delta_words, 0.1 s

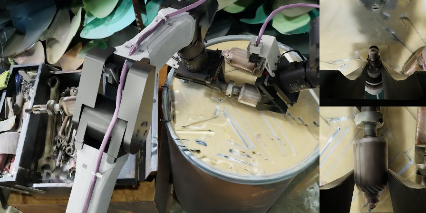R 175 668 410, -64 71 29, 43 3 90, 49. L 78 670 453, 22 97 8, 41 -16 90, 23. Camera 697, -8 86 51, 100 9 0

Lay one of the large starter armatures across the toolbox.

R up 26 near 2 tipaway 1 tipright 1 close 44 L right 1 up 27 near 2 tipaway 0 close 23
